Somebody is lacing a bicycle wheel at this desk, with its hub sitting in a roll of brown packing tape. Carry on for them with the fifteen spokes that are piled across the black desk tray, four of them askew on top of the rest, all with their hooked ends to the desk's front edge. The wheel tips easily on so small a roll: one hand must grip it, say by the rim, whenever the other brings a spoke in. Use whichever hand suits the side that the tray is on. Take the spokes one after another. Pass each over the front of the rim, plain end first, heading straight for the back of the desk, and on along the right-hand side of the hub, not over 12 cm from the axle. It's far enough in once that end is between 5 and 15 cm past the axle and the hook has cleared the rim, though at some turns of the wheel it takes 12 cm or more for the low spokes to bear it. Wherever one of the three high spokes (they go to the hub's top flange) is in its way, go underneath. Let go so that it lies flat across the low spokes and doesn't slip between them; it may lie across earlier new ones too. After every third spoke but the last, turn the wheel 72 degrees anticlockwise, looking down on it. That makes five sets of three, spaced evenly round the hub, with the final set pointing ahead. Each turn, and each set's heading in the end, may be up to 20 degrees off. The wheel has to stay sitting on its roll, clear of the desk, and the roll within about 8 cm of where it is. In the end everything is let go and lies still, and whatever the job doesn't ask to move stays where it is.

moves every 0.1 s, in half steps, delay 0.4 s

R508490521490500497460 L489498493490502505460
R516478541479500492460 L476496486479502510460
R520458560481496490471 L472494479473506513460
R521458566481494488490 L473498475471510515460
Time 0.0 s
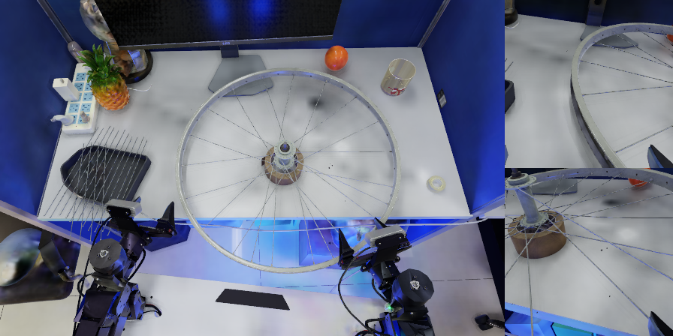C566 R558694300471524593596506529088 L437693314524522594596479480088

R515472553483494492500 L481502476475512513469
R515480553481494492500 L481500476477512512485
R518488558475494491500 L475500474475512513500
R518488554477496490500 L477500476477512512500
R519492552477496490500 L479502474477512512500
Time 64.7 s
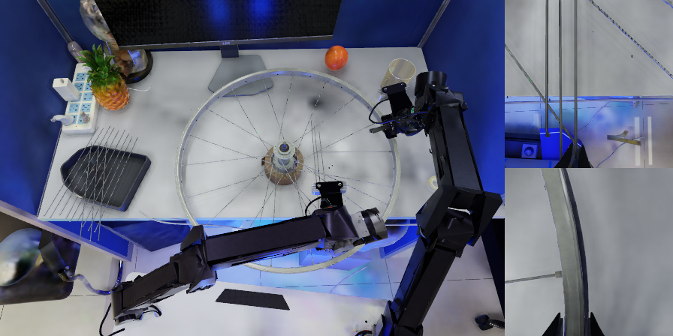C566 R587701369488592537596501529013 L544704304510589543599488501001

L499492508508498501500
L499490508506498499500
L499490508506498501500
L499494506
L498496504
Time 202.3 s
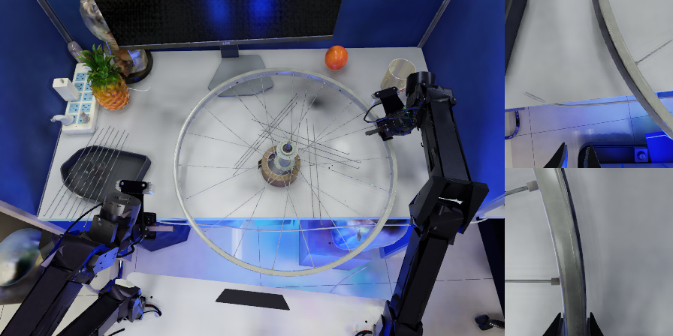C566 R587709370490596527595501532013 L434692302507585552600498490011

L440514502498514498500
L466510503500516498500
L466510505502516498500
L452512507504514496500
L439514508504512496500
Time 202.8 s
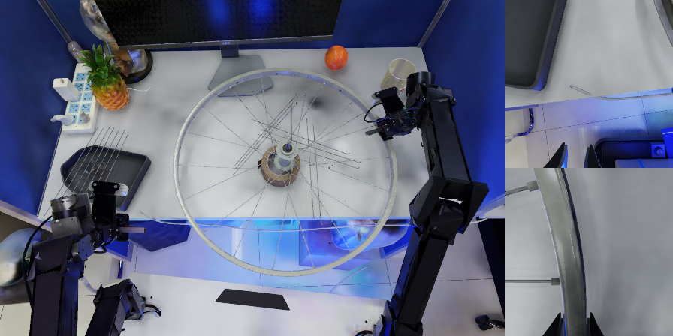C566 R587709370490596527595501532013 L418694302506586550599500489011

L463506510506514497500
L461508512508514499500
L449516513508512497500
L443520514506510497500
L457514514508510499500
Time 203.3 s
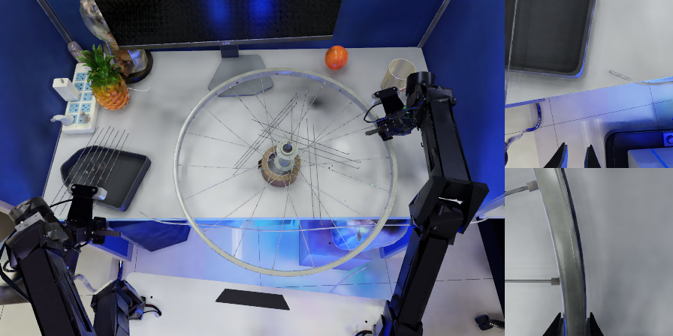C566 R587709370490596527595501532013 L405698301509588547599499484011

L469512515508508499500
L477514512508506497500
L479514512508504497500
L483512514508504497500
L489510513508504495500
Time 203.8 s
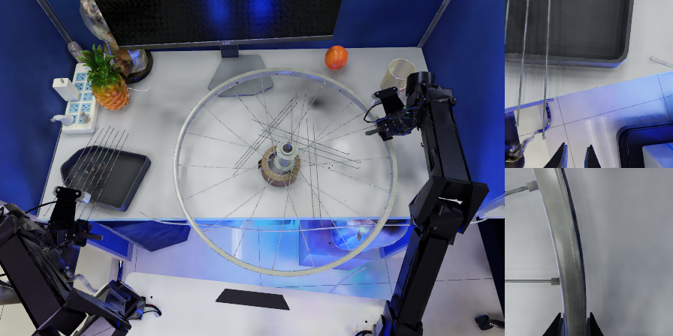C566 R587709370490596527595501532013 L393703301511588546598499479011

L493508511508504495500
L493506511508504495500
L493506513508504495500
L491506513508502495500
L493502513508502495500
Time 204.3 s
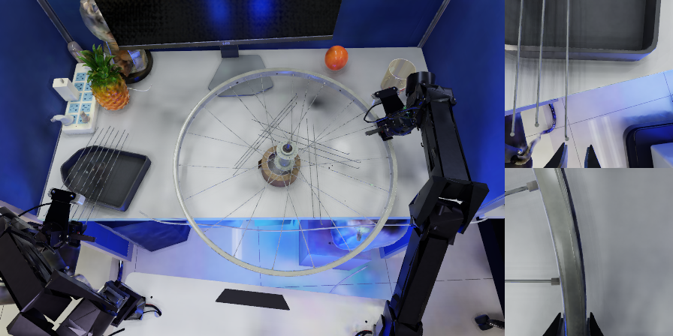C566 R587709370490596527595501532013 L388706301511588546597500477011

L499498512508502495500
L503496512508502495500
L503496512508502495500
L503496512508502495500
L505496512508500495500
